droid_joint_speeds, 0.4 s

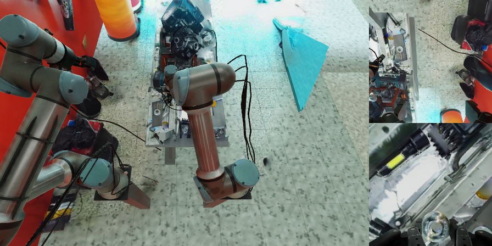R joints 108 -45 98 -143 -90 -24, 565 20 96, 0 0 -100, -67 74 0, 44. L joints 73 -126 113 -103 -82 -16, 376 364 616, 46 0 -89, -1 100 -1, 87. Camera -189 -34 1203, 47 -2 -88, -1 -100 2

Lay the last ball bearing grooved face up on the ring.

[0.18, 0.06, -0.14, 0.08, 0.00, 0.18, 0.96, 0.00, 0.00, 0.00, 0.00, 0.00, 0.00, 0.00]
